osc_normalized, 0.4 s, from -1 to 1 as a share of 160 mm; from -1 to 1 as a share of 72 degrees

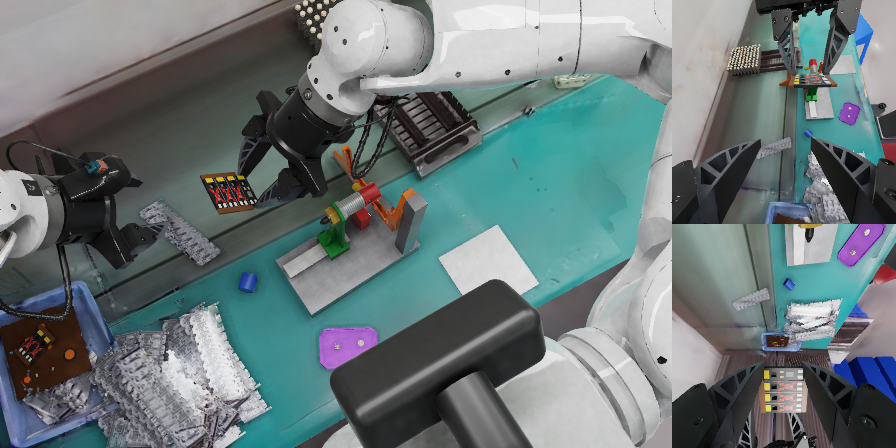R 389 13 305, 0 65 -76, -100 0 0, 42. L 418 137 324, 16 -54 -83, -99 -8 -14, 69. Camera 37 84 1071, 31 -17 -93, -48 -88 0

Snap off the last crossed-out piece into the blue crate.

[-0.001, 0.000, -0.003, 0.000, 0.003, -0.004, 0.33, -0.142, -0.271, 0.127, -0.193, 0.076, -0.075, -0.56]
